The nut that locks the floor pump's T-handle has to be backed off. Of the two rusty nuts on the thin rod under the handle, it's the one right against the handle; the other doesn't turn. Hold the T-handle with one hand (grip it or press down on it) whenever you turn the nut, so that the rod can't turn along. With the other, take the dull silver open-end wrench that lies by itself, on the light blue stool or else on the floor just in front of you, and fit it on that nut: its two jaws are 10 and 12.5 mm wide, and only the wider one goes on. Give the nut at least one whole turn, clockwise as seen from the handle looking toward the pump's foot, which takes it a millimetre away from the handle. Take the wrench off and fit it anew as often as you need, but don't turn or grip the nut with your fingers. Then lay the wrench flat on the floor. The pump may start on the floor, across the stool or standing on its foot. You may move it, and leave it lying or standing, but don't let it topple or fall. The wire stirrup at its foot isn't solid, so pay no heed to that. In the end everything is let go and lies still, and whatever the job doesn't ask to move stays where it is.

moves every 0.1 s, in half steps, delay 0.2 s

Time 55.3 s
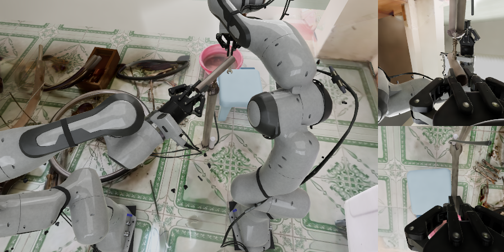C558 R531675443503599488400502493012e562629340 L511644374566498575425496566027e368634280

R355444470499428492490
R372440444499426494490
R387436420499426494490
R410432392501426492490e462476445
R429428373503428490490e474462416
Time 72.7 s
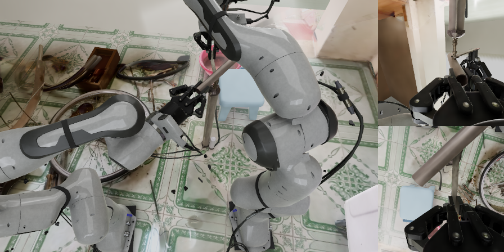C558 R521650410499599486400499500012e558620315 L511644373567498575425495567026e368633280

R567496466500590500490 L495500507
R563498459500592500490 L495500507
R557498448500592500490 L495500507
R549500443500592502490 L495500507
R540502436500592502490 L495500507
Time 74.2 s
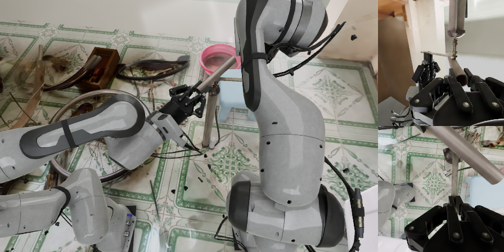C558 R546649380482598504517499599012e545628271 L511644374567498575425496566026e368633280

R453508456500566504490 L497500506
R461506475500544504490 L497500506
R467504490498526504490 L497500506
R474504499496514503490 L497500506
R475504505496506503490 L497500506
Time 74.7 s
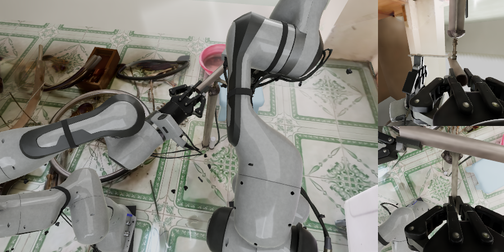C558 R543650371484598513552497585012e536636260 L511644374566498575425496566026e368633280

R477504505496504503490 L497500506
R477504505496504503490 L497500506
R479502506496504502490 L498500504
R481502506
R485502504
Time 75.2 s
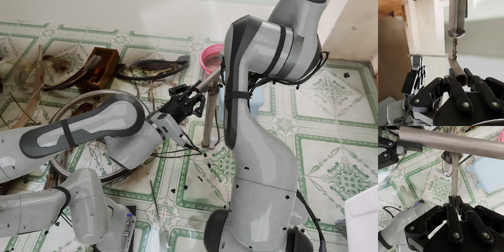C558 R542650371483598513555498584012e534637259 L510644374566498575425496566026e368633280

R488500503
R490500503 L504500497
R490500503 L504500497
R490500503 L504500497
R490500503 L504500497
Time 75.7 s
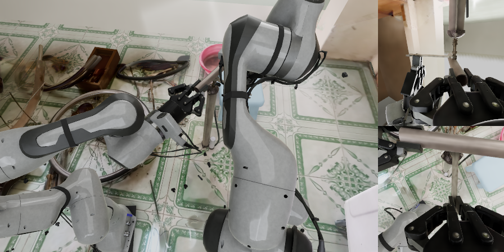C558 R541650371483598513556498583012e534637259 L510644375566498575425497566026e368633280

R490500503 L504500497
R490500503 L505500495
R490498501 L505500495
R490498501 L505500495
R492498501 L505500495
R492498501 L505500495
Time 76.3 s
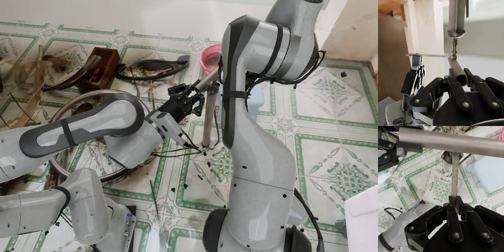C558 R541651371483598513556498583012e534637259 L510644375566498575425497566026e368633280

R492498501 L505500495
R492498501 L505500495
R492498501 L505500495
R492498501 L505500495
R492498501 L505500495
R492498501 L505500495
R492498501 L505500495
R492498501 L505500495
R492498501 L505500495
R492498501 L505500495
R492498501 L505500495
R492498501 L505500495
R492498501 L505500495
R492498501 L505500495
R505506507501486508490 L505500495
R519516512506476515490 L505500495
R525516509507476513490 L505500495
R530514504505482511490 L505500495
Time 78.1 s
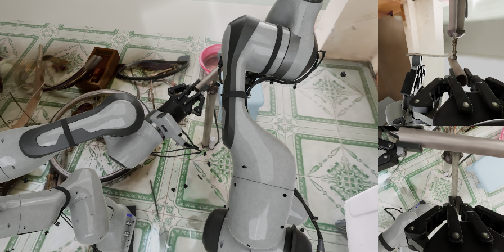C558 R541651372482597513553498585012e534637259 L510644375566498575425497566026e368633280

R535510496503488506490 L505500495
R539502495504492502490 L505500495
R543500495504494500490 L505500495
R547500494 L505500495
R548496504502488498490 L505500495
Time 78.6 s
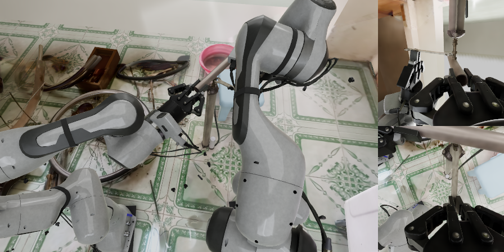C558 R545654372476596512548501588012e536636260 L510644375566498575425497566026e368633280

R548494516502478496490 L505500495
R550492552503446494490 L505500495
R552490589503418492490 L505500495
R542486620503400492490 L505500495
R534484639499390494490 L505500495
